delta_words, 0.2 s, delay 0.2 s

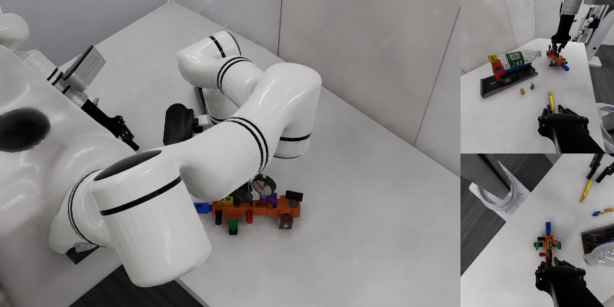R 31 932 721, 18 98 0, 0 0 100, 20. L -208 984 867, 66 71 -24, -34 0 -94, 20. Camera 1012, 0 75 66, 100 0 0

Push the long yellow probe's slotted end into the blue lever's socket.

R right 1 down 20 tipaway 0 close 1 L right 16 down 11 near 5 tipaway 0 close 1
